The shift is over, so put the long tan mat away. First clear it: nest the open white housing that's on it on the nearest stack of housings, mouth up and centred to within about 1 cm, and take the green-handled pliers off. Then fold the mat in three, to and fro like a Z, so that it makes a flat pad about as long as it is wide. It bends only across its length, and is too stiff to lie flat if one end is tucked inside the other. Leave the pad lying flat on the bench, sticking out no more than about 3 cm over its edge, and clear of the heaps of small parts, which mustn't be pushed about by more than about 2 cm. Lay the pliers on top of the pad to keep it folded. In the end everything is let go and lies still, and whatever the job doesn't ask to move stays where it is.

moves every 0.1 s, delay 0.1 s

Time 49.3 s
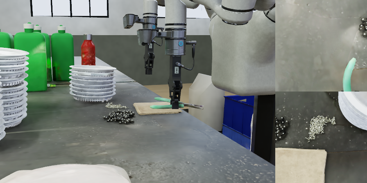C510 R510536547497599486481513597024e531454608 L525550461500600500491500600017e553482420

R488474559499503504500e550482532 L490501554500494500490e477493543
R490477558499503503500 L490503553500494500490e481493544
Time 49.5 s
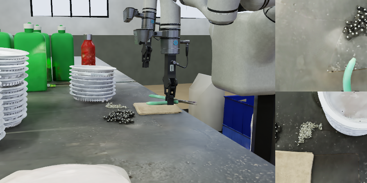C510 R507530558493599485480514597024e541450615 L523550471500600499485501599017e547482429

R490477554499503504500 L490503553501494500490
R494484540500503502500 L492506550501495500490
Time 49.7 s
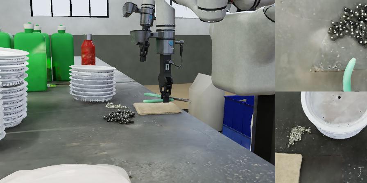C510 R504525569489598483479514597024e550447620 L521550482500600500479500598017e544480437

R497491527500503501500 L492508546500495500490
R499496512 L495511533500497500490
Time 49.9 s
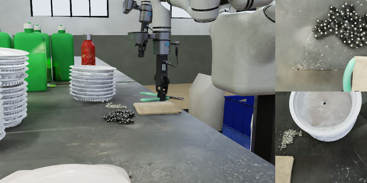C510 R503522576488598483481514597024e556444621 L519552491500600500475500597017e542480446

R500500506 L498514522500498500490
L499517509
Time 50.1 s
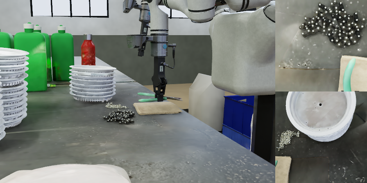C510 R503521578487598483481514597024e557444622 L518554497500600500473500596017e541480452

L500517505
L501513501
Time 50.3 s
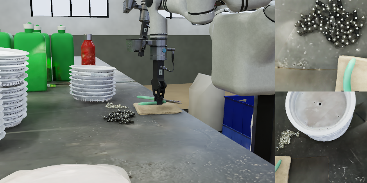C510 R503521578487598483481514597024e557444622 L517557499500600500472500596017e541482453

L501509500
L500505500
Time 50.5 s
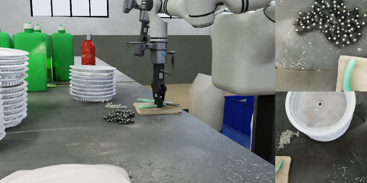C510 R503521578487598483482514597024e558444622 L517559499500600500472500596017e541483453

L500502500
hold
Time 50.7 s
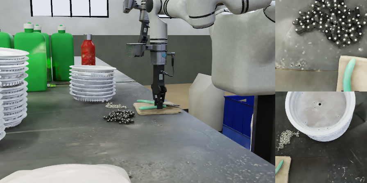C510 R503521578487598483482514597024e558444622 L517560499500600500472500596017e542483453

hold
L500501500500501500515
L500501500500501500515
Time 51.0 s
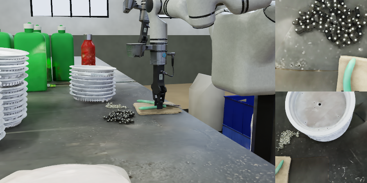C510 R503521578487598483482514597024e558444622 L517560499500600500472500596017e542483453

L500501500500500500513
hold
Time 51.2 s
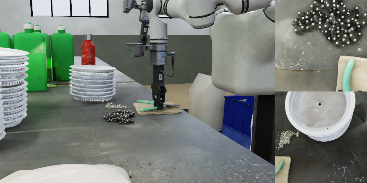C510 R503521578487598483482514597024e558444622 L517560499500600500473500596030e542483453

hold
hold
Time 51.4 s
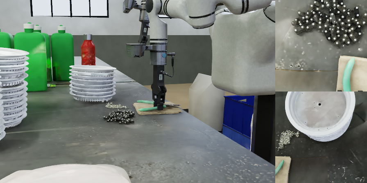C510 R503521578487598483482514597024e558444622 L517560499500600500472500596030e542483453

hold
L500491500
L501481500
L506467501
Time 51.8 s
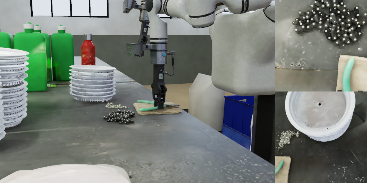C510 R503521578487598483482514597024e558444622 L518557499500600500472500596030e541482453

L512460501
L522457501
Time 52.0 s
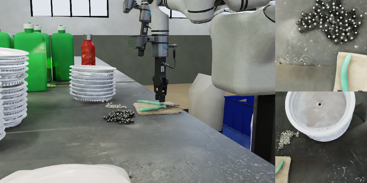C510 R503521578487598483482514597024e558444622 L520551499500600500472500596030e541479453

L530458501
L535461502
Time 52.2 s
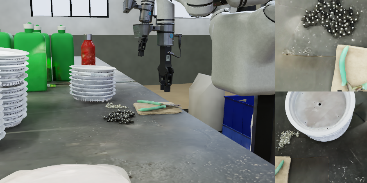C510 R503521578487598483482514597024e558444622 L525543500500600501471500596030e540475453

L537464503
L528474502e499474500
